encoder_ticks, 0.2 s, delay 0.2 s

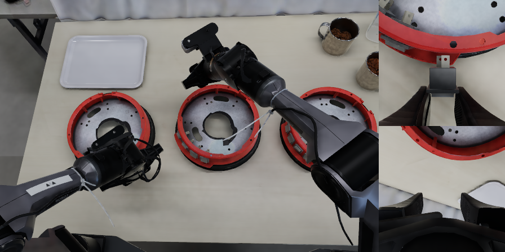R joints 38 119 -98 -10 40 10, 440 27 170, 50 26 -83, -55 83 -7, 55. L joints -38 86 -36 17 46 -89, 197 204 76, 13 17 -98, 64 -77 -6, 24. Camera 0 1 853, 38 8 -92, 6 -100 -7
2485,3399,928,1933,2504,2165,55,1611,3026,1637,2241,2573,1035,24

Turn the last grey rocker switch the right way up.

2539,3459,849,1922,2477,2189,56,1611,3031,1645,2253,2562,1033,17
